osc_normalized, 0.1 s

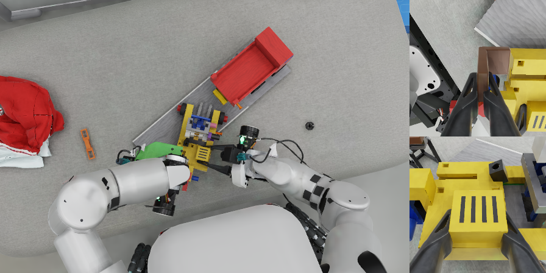R 249 -9 51, 39 86 -32, 90 -43 -7, 30. L 224 79 94, 0 13 -99, 91 -41 -6, 6. Camera 204 9 1023, 9 -3 -100, -22 -97 1

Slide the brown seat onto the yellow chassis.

[0.000, 0.000, 0.000, 0.000, 0.000, 0.000, 1.00, -0.014, -0.036, -0.023, 0.000, 0.000, 0.000, 1.00]
